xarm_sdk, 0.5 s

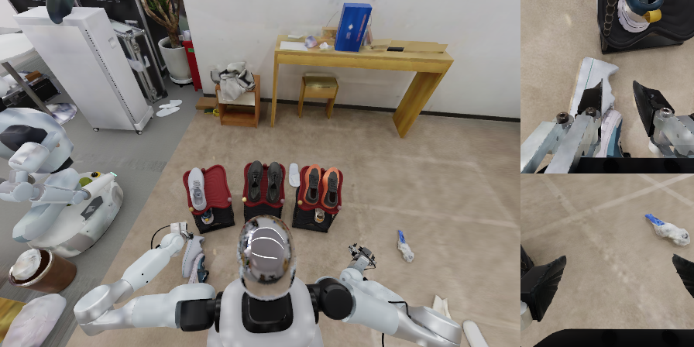R 295 -596 329, 62 -63 -47, -71 -70 0, 93. L 461 408 306, 53 0 -85, 6 -100 4, 28. Camera -128 24 1557, 64 -4 -77, -7 -100 0
right.set_servo_cartesian([295.2, -596.5, 328.8, 179.7, -61.8, -45.0])
right.set_gripper_position(847)
left.set_servo_cartesian([460.9, 407.7, 306.3, 177.5, -31.6, 4.5])
left.set_gripper_position(255)

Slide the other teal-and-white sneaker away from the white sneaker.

right.set_servo_cartesian([295.1, -596.3, 328.7, 179.6, -61.8, -44.9])
right.set_gripper_position(850)
left.set_servo_cartesian([340.9, 465.0, 209.4, 166.6, -15.2, 6.2])
left.set_gripper_position(206)
